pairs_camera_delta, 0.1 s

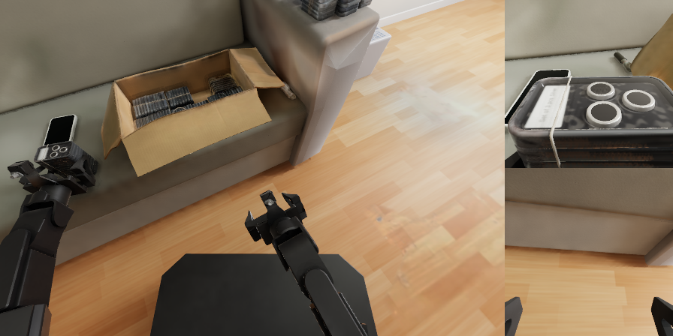R 41 101 552, -28 -39 88, 88 -46 8, 99. L -497 -16 549, -21 -79 57, 98 -18 10, 84. Base. Camera 520, 0 -50 -87

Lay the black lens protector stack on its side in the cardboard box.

R: position x=+0 y=+0 z=+0 rotation rx=+0.0 ry=+0.1 rz=+0.0 | L: position x=+6 y=-4 z=-2 rotation rx=-4.1 ry=+1.7 rz=-0.6 grip=-41 | base forward=+0 left=+0 turn_left=+0.0
